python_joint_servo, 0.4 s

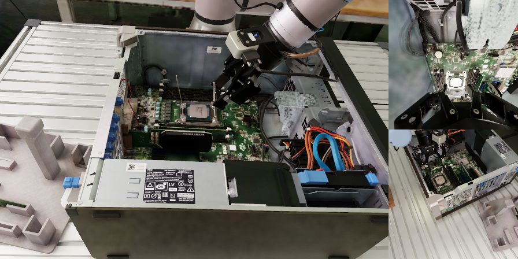R joints 90 -96 142 -137 -122 91, 327 -11 82, 0 -55 -84, 100 -1 0, 60. Camera 810 -105 492, -67 7 -73, 2 100 8
arm.servo_j([1.576, -1.684, 2.482, -2.387, -2.136, 1.592])
arm.gripper.move(0.060)

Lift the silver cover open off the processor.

arm.servo_j([1.589, -1.682, 2.477, -2.379, -2.136, 1.608])
arm.gripper.move(0.049)
